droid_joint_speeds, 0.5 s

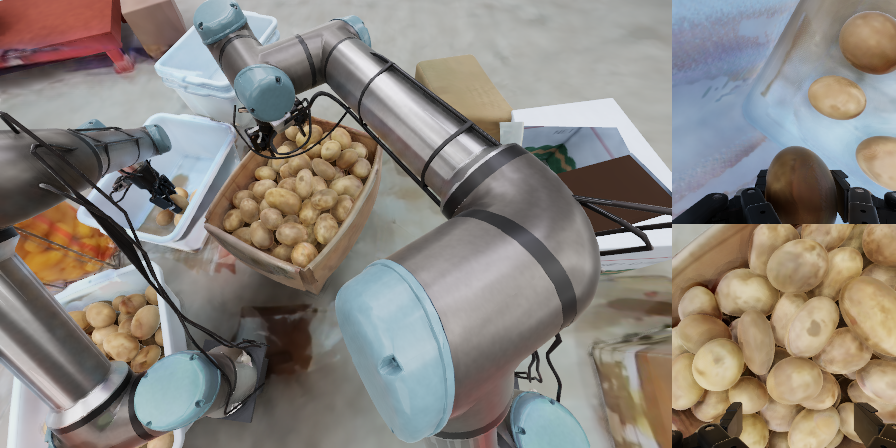R joints 126 -54 58 -96 -100 -4, 548 209 414, 13 -12 -98, -63 76 -17, 88. L joints 118 -48 87 -109 -103 93, 491 644 144, -19 -36 -91, 86 39 -33, 52. Camera 82 17 933, 44 8 -90, 11 -99 -4

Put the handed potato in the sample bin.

[0.00, 0.00, 0.00, 0.00, 0.00, 0.00, 0.00, -0.02, 0.12, 0.06, -0.18, -0.01, -0.02, 0.19]
